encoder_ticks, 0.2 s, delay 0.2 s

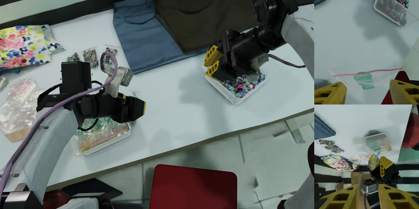R joints 11 104 97 -75 -46 100, 332 -45 232, -4 73 -69, -100 -7 -2, 22. L joints 4 74 45 -35 39 16, 286 148 135, 38 -60 -70, -45 -79 42, 48. Camera -4 -2 745, 42 13 -90, 5 -99 -12
2170,3228,3151,1196,1522,3181,22,2098,2891,2559,1649,2486,2229,48

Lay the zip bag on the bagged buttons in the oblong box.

2169,3229,3145,1206,1517,3188,21,2138,2942,2675,1417,2340,2145,44
